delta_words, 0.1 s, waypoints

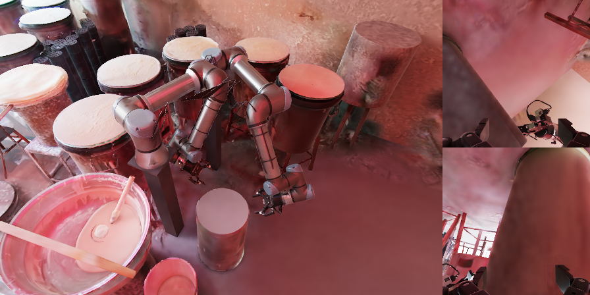R 179 1210 704, -89 45 2, 7 20 -98, 88. L -68 1172 860, 85 44 -28, 51 -60 62, 88. Camera 1602, 0 73 68, 100 0 0

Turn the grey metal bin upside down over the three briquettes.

R up 33 near 1 tipaway 0 open 1 L left 1 up 32 tipaway 0
